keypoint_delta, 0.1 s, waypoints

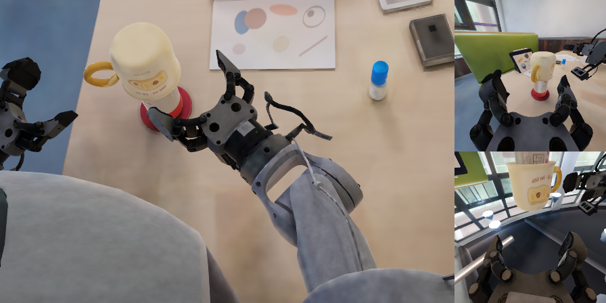R -161 662 409, -69 -12 71, -72 0 -69, 120. L -358 691 434, 76 -21 62, 63 0 -77, 103. Camera 867, -13 90 41, 99 14 0

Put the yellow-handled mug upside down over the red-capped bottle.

R502500498502498503496501496 L500500501497500502504500496
